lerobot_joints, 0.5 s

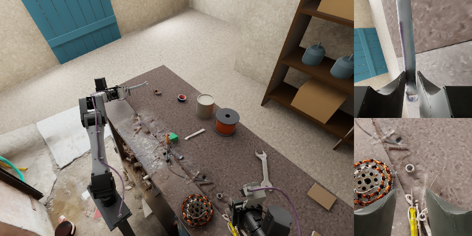R joints 25 82 48 5 -33 -17, 326 -66 139, 44 80 -41, 88 -48 0, 41. L joints 63 147 115 -2 32 86, 359 888 37, 79 39 -48, -21 -55 -81, 16. Camera -4 -133 845, 45 53 -72, 76 -65 0
{"right_j1.pos": 25.0, "right_j2.pos": 82.4, "right_j3.pos": 47.7, "right_j4.pos": 5.4, "right_j5.pos": -32.6, "right_j6.pos": -16.6, "right_grip.pos": 47, "left_j1.pos": 63.1, "left_j2.pos": 147.2, "left_j3.pos": 115.4, "left_j4.pos": -2.0, "left_j5.pos": 31.6, "left_j6.pos": 86.0, "left_grip.pos": 19}

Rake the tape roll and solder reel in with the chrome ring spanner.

{"right_j1.pos": 25.0, "right_j2.pos": 82.4, "right_j3.pos": 47.7, "right_j4.pos": 5.4, "right_j5.pos": -32.6, "right_j6.pos": -16.6, "right_grip.pos": 48, "left_j1.pos": 60.3, "left_j2.pos": 138.7, "left_j3.pos": 112.9, "left_j4.pos": -16.3, "left_j5.pos": 23.0, "left_j6.pos": 64.2, "left_grip.pos": 0}
